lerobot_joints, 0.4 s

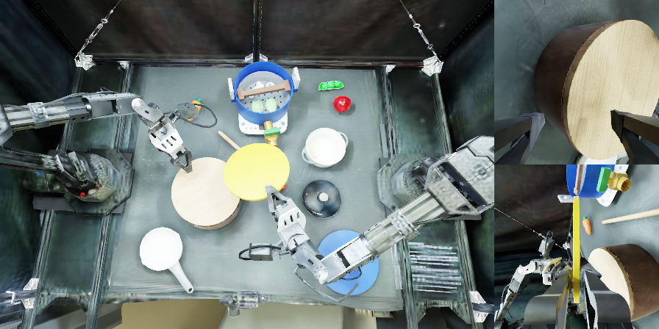R joints 35 14 11 -70 85 26, -56 -39 212, 80 49 -35, -29 -20 -94, 7. L joints 33 -17 48 -41 55 9, 31 196 113, -39 -41 -82, -59 -58 57, 62. Camera -211 12 924, 29 1 -96, 2 -100 0
{"right_j1.pos": 35.1, "right_j2.pos": 14.1, "right_j3.pos": 11.4, "right_j4.pos": -70.2, "right_j5.pos": 85.4, "right_j6.pos": 25.9, "right_grip.pos": 11, "left_j1.pos": 32.5, "left_j2.pos": -17.1, "left_j3.pos": 48.2, "left_j4.pos": -40.7, "left_j5.pos": 54.9, "left_j6.pos": 9.2, "left_grip.pos": 98}

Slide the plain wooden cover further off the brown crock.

{"right_j1.pos": 35.1, "right_j2.pos": 14.1, "right_j3.pos": 11.4, "right_j4.pos": -70.3, "right_j5.pos": 85.4, "right_j6.pos": 25.9, "right_grip.pos": 0, "left_j1.pos": 30.4, "left_j2.pos": -12.6, "left_j3.pos": 51.2, "left_j4.pos": -44.2, "left_j5.pos": 49.4, "left_j6.pos": 12.9, "left_grip.pos": 100}
